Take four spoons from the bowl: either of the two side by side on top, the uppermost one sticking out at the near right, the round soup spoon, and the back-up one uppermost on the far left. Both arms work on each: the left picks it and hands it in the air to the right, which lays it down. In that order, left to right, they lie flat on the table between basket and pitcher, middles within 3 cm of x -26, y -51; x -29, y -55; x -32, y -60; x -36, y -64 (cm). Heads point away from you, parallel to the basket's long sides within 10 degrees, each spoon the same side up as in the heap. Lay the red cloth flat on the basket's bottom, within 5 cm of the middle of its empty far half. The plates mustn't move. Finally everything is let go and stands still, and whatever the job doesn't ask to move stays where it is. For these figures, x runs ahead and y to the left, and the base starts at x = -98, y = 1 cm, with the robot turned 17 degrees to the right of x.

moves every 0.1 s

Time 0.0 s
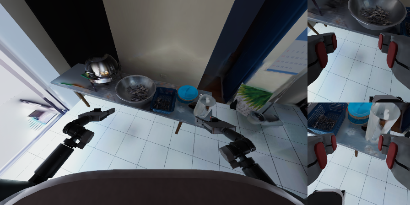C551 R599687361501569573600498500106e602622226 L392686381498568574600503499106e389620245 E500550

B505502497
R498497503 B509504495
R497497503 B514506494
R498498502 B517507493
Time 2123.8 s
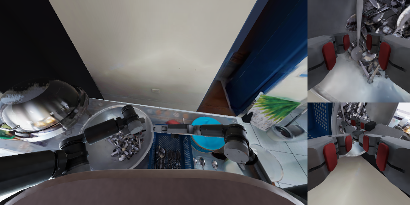C550 R500657323427562530432430480031e597625245 L468707332500600510403503477047e426601279 E500550

hold
L500500500500500500506
R500501500500500500506
hold
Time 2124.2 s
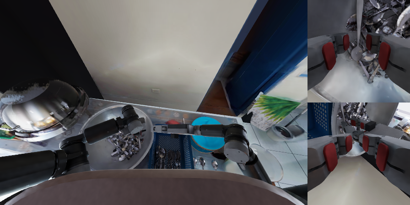C550 R500657323427562530432430480028e597625245 L468706332501600510403503477050e426601279 E500550

L500501500500500500506
R500500500500501500506
L500503501499500497473
L500504503499501495478
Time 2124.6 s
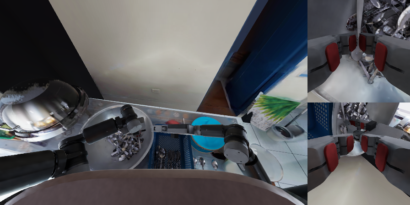C550 R500657323428562531431430480029e597625245 L467707333503600509403505477020e424601279 E500550

L498505503499501495505
L499504502499501495500
L499504501499500496500
L499504501499500496500
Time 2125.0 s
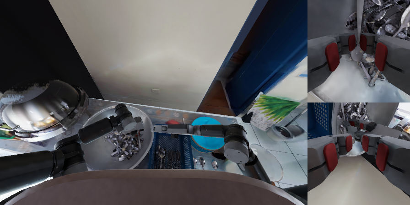C550 R500657323428562531431430480030e597625245 L467708334509599508403510478020e420603279 E500550

L500503501499501497500
L500503502499500497500
L500503502500500497500e490501503
L499503501500500498500
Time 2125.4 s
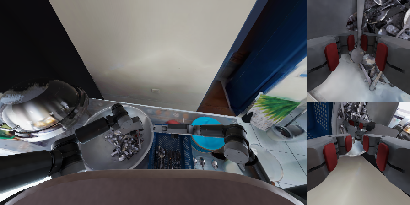C550 R500657323428562531431430481031e597625245 L467710334514599506404515478023e416604279 E500550

L499503501499501498500
L500503501499501497500
R500501500500500500505 L499502501
L499502500
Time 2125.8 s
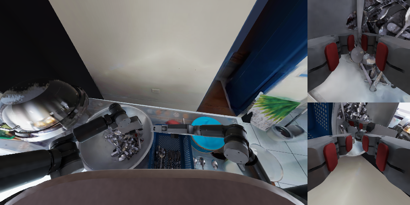C550 R500657323428562531431430481027e597625245 L467710335517598506404518479023e414604280 E500550

L500502500
R500500500500499500506 L500503500
L501503500
L501503500
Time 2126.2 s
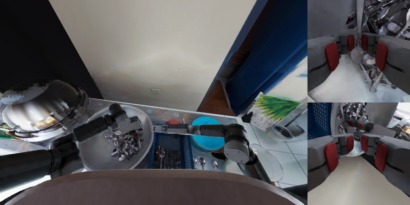C550 R500657323427562530432429480024e597625245 L467711335517598506404518479023e414604280 E500550

R500501500500500500505 L500503501
hold
Le495501501
Le495501501
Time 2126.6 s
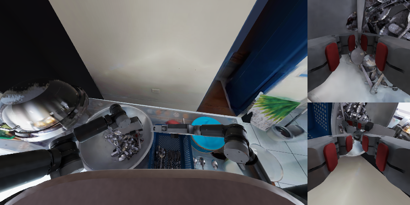C550 R500657323427562530432430480031e597625245 L467712334517598505404518479020e414604280 E500550

R501501500500500500505
hold
hold
R500500500500500500506
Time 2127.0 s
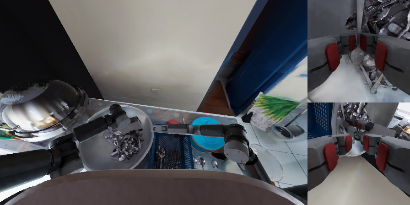C550 R500657323428562530432430480032e597625245 L467712334517598505404518479020e414604281 E500550

hold
hold
R500501500500500500507
hold
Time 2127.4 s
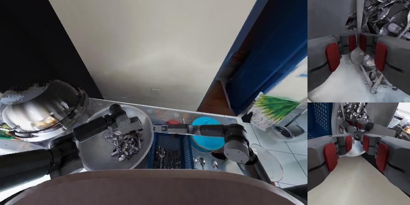C550 R500657323428562530432430480029e597625245 L467712334517598505404518479020e414604281 E500550

hold
hold
hold
hold
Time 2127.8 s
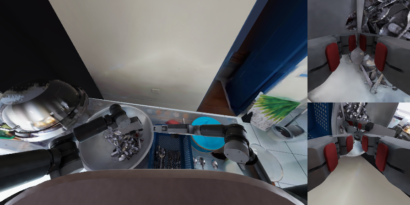C550 R500657323428562530432430480028e597625245 L467712334517598505404518479021e414604281 E500550

L500500500500500499505
hold
hold
hold
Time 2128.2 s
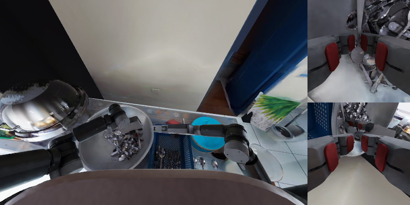C550 R500657323428562530432430480029e597625245 L467712335518598506404519479023e413604281 E500550

R500500500500500500506
hold
hold
R500500500500500500505
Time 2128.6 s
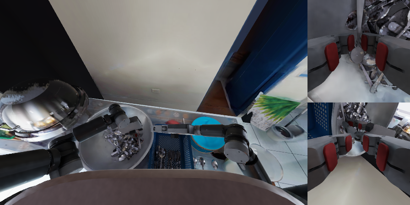C550 R500657323428562530432430480032e597625245 L467712335518598506404519479023e413604281 E500550

hold
hold
hold
hold
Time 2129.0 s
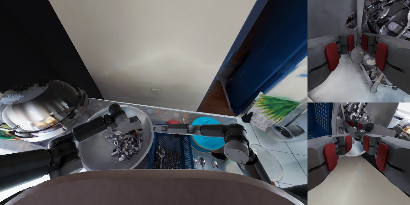C550 R500657323428562530432430480031e597625245 L467712335518598506404519479023e413604281 E500550

hold
hold
R500501500500500500506 L500501500500500500505
hold
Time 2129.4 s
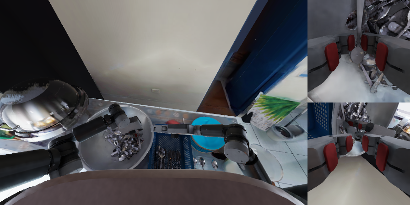C550 R500657323428562530432430480027e597625245 L467712335518598506404519479022e413604281 E500550

hold
R500501500500501500507
L500500500500500500505
hold
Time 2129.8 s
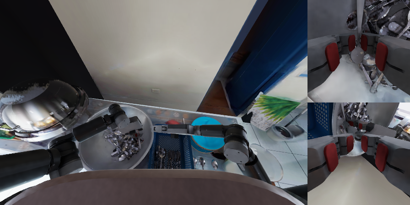C550 R500658323428562531431430480029e597625245 L467712335518598506404519479020e413604281 E500550

R500500501500500500505
L500501500500500500505
hold
hold
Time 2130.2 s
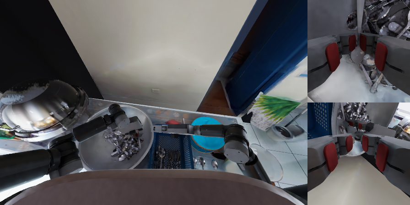C550 R500657323428562531432430480031e597625245 L467712335518598506404519479020e413604281 E500550

R500501500500500500505
hold
hold
R501500500500500500506
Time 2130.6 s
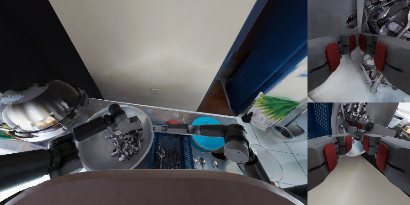C550 R500657323428562531432430480032e597625245 L467712335518598506404519479021e413604281 E500550

hold
hold
hold
hold
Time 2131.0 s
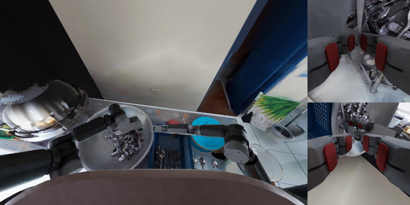C550 R500657323428562531432430480032e597625245 L467712335518598506404519479021e413604281 E500550

hold
hold
hold
L501500500500500500505
